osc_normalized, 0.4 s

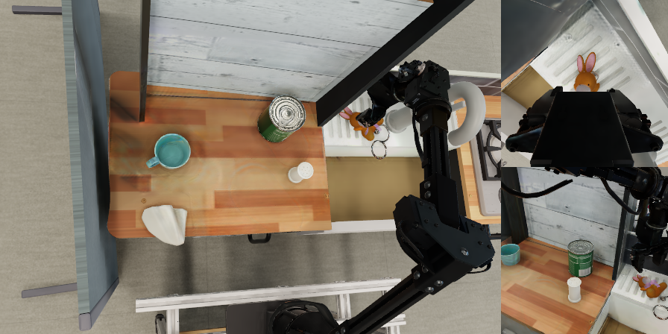R 398 -119 75, 2 1 -100, 84 -55 1, 46. Camera 126 266 710, 21 -24 -95, 4 -97 26

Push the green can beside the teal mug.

[-0.390, 0.306, 0.150, -0.076, 0.058, 0.083, -0.85]
